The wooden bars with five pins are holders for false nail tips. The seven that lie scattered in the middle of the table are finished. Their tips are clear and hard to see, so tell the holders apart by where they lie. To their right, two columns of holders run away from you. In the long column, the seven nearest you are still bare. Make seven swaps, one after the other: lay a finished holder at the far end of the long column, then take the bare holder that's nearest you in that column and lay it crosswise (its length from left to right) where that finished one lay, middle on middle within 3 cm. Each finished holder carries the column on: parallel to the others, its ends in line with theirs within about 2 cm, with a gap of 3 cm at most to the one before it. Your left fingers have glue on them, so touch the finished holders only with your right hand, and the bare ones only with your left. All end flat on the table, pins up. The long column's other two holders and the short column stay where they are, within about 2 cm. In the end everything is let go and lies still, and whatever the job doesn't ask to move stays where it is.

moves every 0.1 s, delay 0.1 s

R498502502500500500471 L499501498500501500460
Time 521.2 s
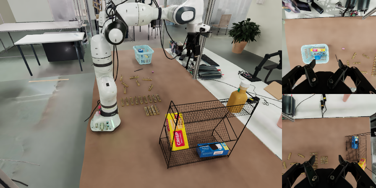C535 R589600496511599499518497402089e466549467 L538600737500600502521502402090e421551723

R497503505500500500471 L498502495500502500460
R489510516500499500473 L493507482500509499460
R481517527500499500484 L488511470500515498460
R469527543500499500493 L480517451500525497468
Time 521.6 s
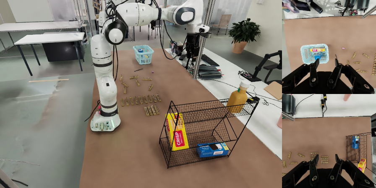C535 R588601497510599499519497402066e466549467 L538601737500600502520502402066e421551723

R460533553 L472521437500531496478
R452538559500499500500 L464525427499536495489
R449540560 L460528423498538495500
R448541558500499499500 L457530423497540495500
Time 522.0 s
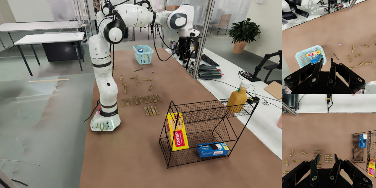C535 R578612515507600500522498402059e462548468 L533608717503600502488502401034e412548719

R449541557 L457530425497540495500
R450541556500500499500 L458530428497539495500
R451540556500500499500 L460529430497538495500
R452540556500500499500 L465525440497533496500
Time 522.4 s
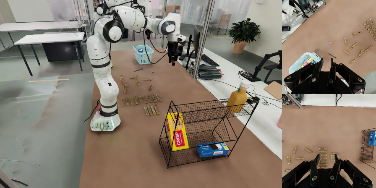C535 R562626535506600500524498403059e458548470 L524617693506600497450501413034e401546715

R453540557501500499500 L471520450496528496500
R454540559501499499500 L479512468497519497500
R456542560 L486507481497513498500
R457543562500500500500 L491502491498507498500
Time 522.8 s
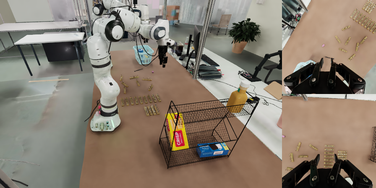C535 R547638553506600500527498404059e457548473 L516624679508600494430501429034e396546714

R458544562500500500500 L494499495498505499500
R460544563500499500500 L495498496498503499500
R461544564 L495498495498502499500
R461543565500499500500 L495498495498502499500
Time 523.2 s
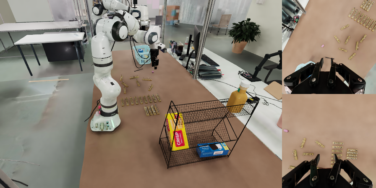C535 R533650570504600500529499404059e460549478 L516624678508600494427501431034e395546714

R461542567 L495498496498502499500
R462541570500500501500 L496498496
R463541572501500501500 L497499498
R464541573501499501500 L498499499
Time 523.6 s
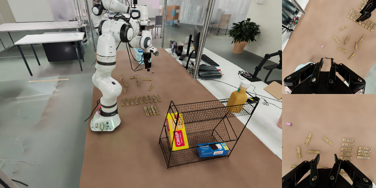C535 R518663587504600500531498405059e466553488 L515624677508599492426501432034e394546714

R464542574
R463543575500500501500
R462543576500500501500
R462544577500500502500
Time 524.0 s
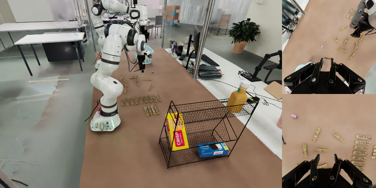C535 R503677609502600500534499406059e472563503 L514624677509599492426501433034e393546714

R462544577500500502500
R464547575500500501500
R466549573499500501500
R472547562
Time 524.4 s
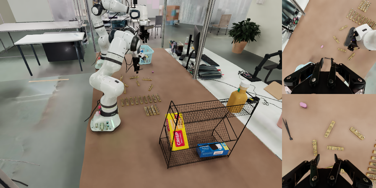C535 R488691629500600502536501407059e474577518 L514624677509599492426501433034e393546714

R478543553
R490531538498501499500
R498520526
R505509516498502498500
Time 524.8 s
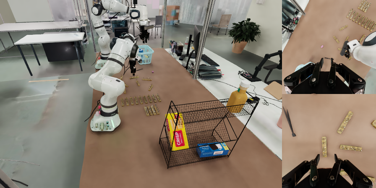C535 R479703642498600501537502407059e472591530 L514624677509599492426501433034e393546714

R507501509498502498500
R507497505498502498500
R505497503498501498500
R504498501498501498500
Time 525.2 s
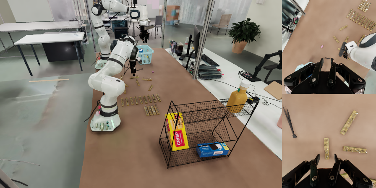C535 R479705645498600502537502407059e472596532 L514624677509599492426501433034e393546714

R503499501498501498500
R503499501
R502500501
hold
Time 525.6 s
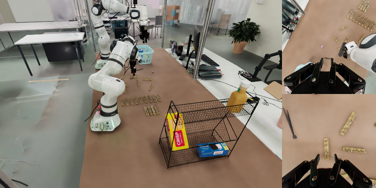C535 R480705645499600500537501407059e471597533 L514624677509599492426501433034e393546714

hold
hold
hold
hold
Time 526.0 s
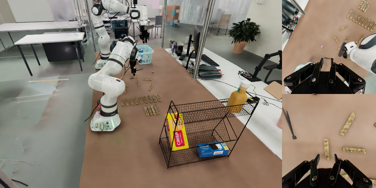C535 R480705646500600500536500407059e471597533 L515624677509599492426501433034e393546714

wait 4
R499499502500498500487
R498499504500496500487
R500506505500496500489
R501514505500496500500
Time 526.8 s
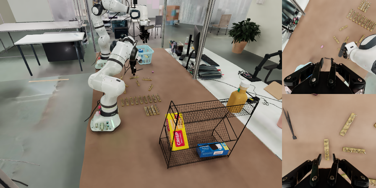C535 R480705646500600500536500407046e471598533 L515624677509599492426501433034e393546714

R504522505500497501500
R507528506500497501500
R508528507500497501500
R508526509501497500500
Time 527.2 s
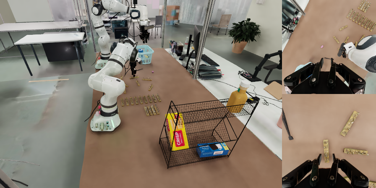C535 R481710646500600499536499407046e471601535 L515624677509599492426501433034e393546714

R506520509502496500500
R504515509502496500500
R503508509502496500500
R502504509503496500500
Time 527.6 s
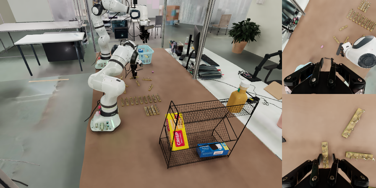C535 R483716646500600498536498407046e472606536 L515624677509599492426501433034e393546714

R502502508502497500500
R502501507502497500500
R501502506502497501500
R501502505502497501500
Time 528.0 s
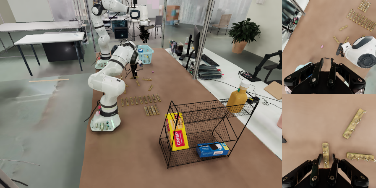C535 R483716647501600498537498407046e472607536 L515624677509599492426501433034e393546714

R501502505502497501500
R500502504
R499501504502499501460
R499500502501500501460
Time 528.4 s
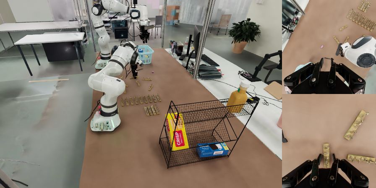C535 R483717648501600499539499408044e472608537 L515624677509599492426501433034e393546714

R499500501500500501460
R499499500500500501467
R498494499500500501477
R498487499500501501478
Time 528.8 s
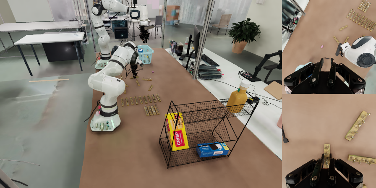C535 R483717648500600500540500408022e472608537 L515624677509599492426501433034e393546714

R499475499500501500478
R499463498
R503456490499498500490
R505454481498496500490
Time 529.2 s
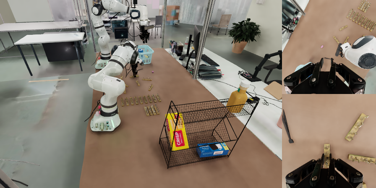C535 R484712650500600502539502408022e472606536 L515624677509599492426501433034e393546714

R516465460496489500490
R526477441496484501490
R538487421495478501490 L499502498
R544492409497474501490 L498503495
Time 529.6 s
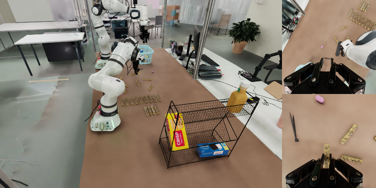C535 R490704646501600502549501413022e475597532 L515624677509599492426501433034e393546714

R546493402498471501490 L493510482500502500500
R544492398498470500490 L488517470500503500500
R541490398498469499490 L480529452499505500500
R539490399499468498490 L476537438499505499500
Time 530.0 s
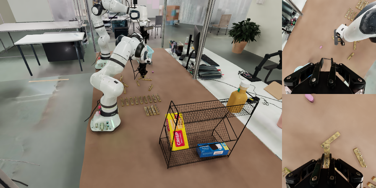C535 R509704624498600501571502430022e484585519 L513626672507599492424500435034e393546714

R538490401499468498490 L473543428498505498500
R538491402499468498490 L471546424498505498500
R538491403499468498490 L471546424498505498500
R538491405499468498490 L471546425498505499500
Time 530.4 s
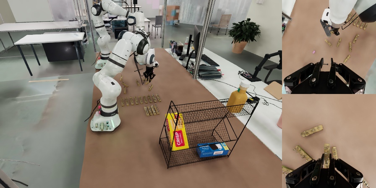C535 R526704599498600501589502455022e490574505 L504637650507599491418500442034e395546711

R537492407500468498490 L473546426498505499500
R537493409500468498490 L474546426498505499500
R536497411500468498490 L476546427499506498500
R534501414499469499490 L476546426500506498500
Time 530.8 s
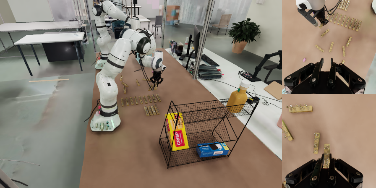C535 R543704574499600501599501485022e494568492 L494650627506599488414499449034e402547707

R527506426499473499490 L477545424499506498500
R521509438500476499490 L478544421499506498500
R508507459500483499490 L478543419498506499500
R500506474500488498490 L478544417497506499500
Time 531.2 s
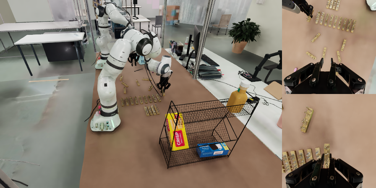C535 R556706555498600500600502509022e497567483 L486661608506599488410501456034e412550702

R493503488499492498490 L478544416497506500500
R490501494499495499490 L478544415497506500500
R489500496500496499490 L478543414497506500500
R490499496500497499490 L479543413497506500500
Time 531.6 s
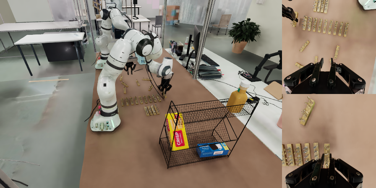C535 R558708549499600500599501517022e498567480 L476676583505599488406501465034e426559690

R490499496 L479544413497506499500
R491499495 L479545412497507499500
R492499495 L480548414497506499500
R495497494 L481551415497506499500
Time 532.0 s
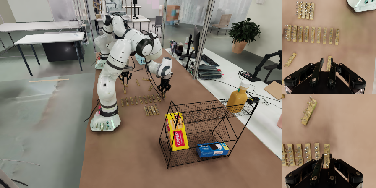C535 R556709550499600501598501519022e498567480 L467689560504599486404500473034e434573674

R498496495 L485549426498505499500
R499495496 L490545436499503499500
R500496498 L497533454
R500497500 L504520467499500499500
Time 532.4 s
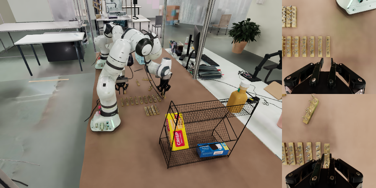C535 R556708548499600500598501520022e497566479 L459704541502599484402499480034e435590660

L508508479
L510499487
L509494492
L506493494
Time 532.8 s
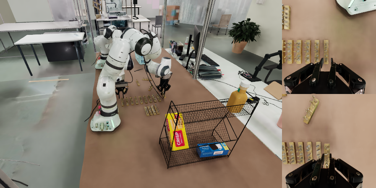C535 R556707548500600500598500520022e496565479 L459709536502599484402499480034e435598655

L504493495
L503494495
L502496496
L501498497
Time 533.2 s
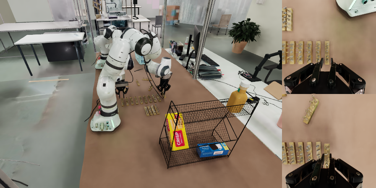C535 R556707548500600500598500520022e496565479 L460708535503599484402500480034e435599655

hold
hold
hold
hold
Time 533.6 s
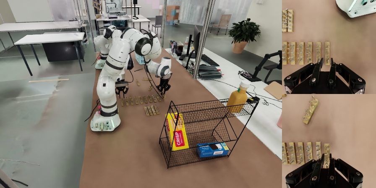C535 R556707548500600500598500519022e496565479 L460708534504599483402500480034e435599655

hold
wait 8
R502508501
R503515502
R503521502
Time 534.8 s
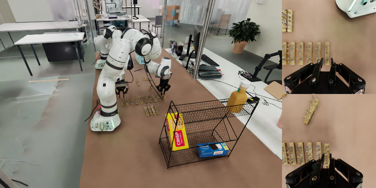C535 R555708548499600500598501519022e497566480 L460708534503599483402500480034e435599655

R503525503
R504521504 L501507500
R504517504 L502515498
R505510504 L503521497
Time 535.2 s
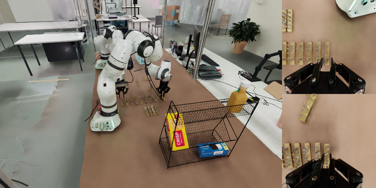C535 R555714548498600499598502519022e500569481 L460708534503599483402500480034e435599654

R505504503 L503525494
R505501502 L503522493
R504500502 L503517492
R504500502 L502509492
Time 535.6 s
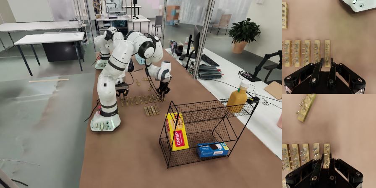C535 R555716549498600499598502519022e501570482 L460715535502599485402499479034e435603653

R503500501 L502504492498501498500
R503501501 L502501492498501498500
L502500493498501498500
R500500500500500500514 L501500494
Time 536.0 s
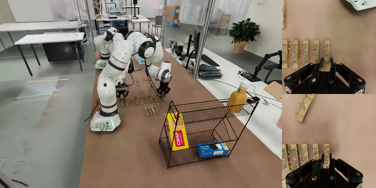C535 R556716549499600500598501519022e501570482 L461716534502599485402499479034e435605653

R499500500500500500513 L501501495
R499493500500500500513 L502501495
R500487500500500500506 L502502497
R500476500 L502501498499500499466
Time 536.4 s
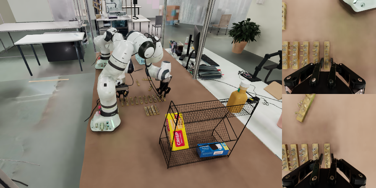C535 R556716549500600500598500519035e501570482 L461716533503599484402500480034e435605652

R498464499 L501500499499500500466
R496458497 L501500500500500500469
R494456493 L500500501500500500478
R492465490498499502500 L500494501500500501478
